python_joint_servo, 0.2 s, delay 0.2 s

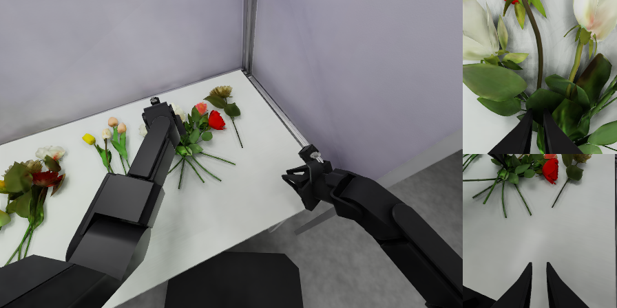R joints 5 32 25 -113 -27 14 43, 433 -116 131, 53 56 -64, 72 -69 0, 16. L joints 22 -5 -12 71 8 36 -78, 592 229 39, 22 11 -97, 44 -90 0, 12. Torso joints 32. Base. Camera 220 26 607, 50 1 -87, 3 -100 1
right.servo_j([0.087, 0.562, 0.440, -1.972, -0.477, 0.239, 0.744])
right.gripper.move(0.016)
left.servo_j([0.382, -0.086, -0.214, 1.240, 0.141, 0.628, -1.356])
left.gripper.move(0.012)
torso.move(0.032)
base.move(0.000, 0.000, 0.000)

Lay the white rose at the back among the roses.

left.servo_j([0.367, -0.113, -0.221, 1.382, 0.104, 0.655, -1.472])
left.gripper.move(0.019)
base.move(0.000, 0.000, 0.001)
